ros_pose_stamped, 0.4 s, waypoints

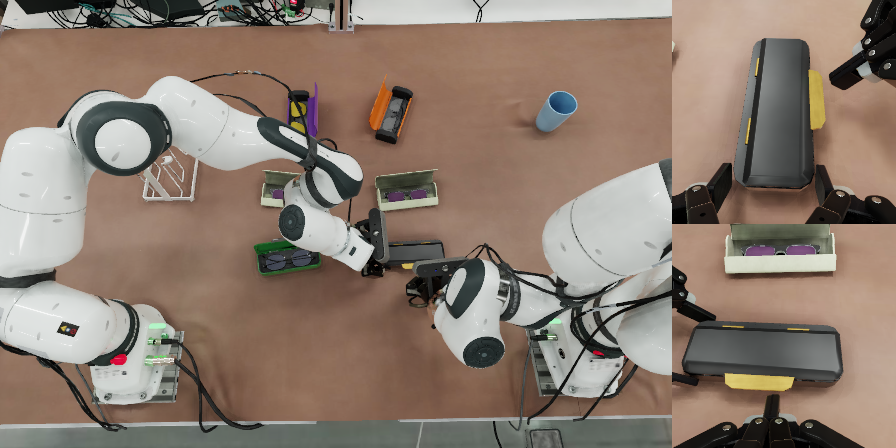R 130 -181 39, 58 7 -81, 11 -99 -1, 0. L 190 -90 16, 3 -62 -79, -100 -5 0, 73. Camera -97 36 1024, 35 0 -94, -1 -100 -1
right_pose: {position: {x: 0.1301, y: -0.1808, z: 0.0386}, orientation: {x: -0.950, y: -0.052, z: -0.307, w: 0.021}}
right_gripper: {position: 0.0000}
left_pose: {position: {x: 0.1904, y: -0.0899, z: 0.0157}, orientation: {x: 0.684, y: -0.653, z: 0.235, w: 0.227}}
left_gripper: {position: 0.0729}

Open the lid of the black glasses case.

right_pose: {position: {x: 0.1263, y: -0.1798, z: 0.0241}, orientation: {x: -0.954, y: -0.050, z: -0.294, w: 0.017}}
left_pose: {position: {x: 0.1898, y: -0.0892, z: 0.0185}, orientation: {x: 0.679, y: -0.657, z: 0.235, w: 0.229}}
left_gripper: {position: 0.0580}
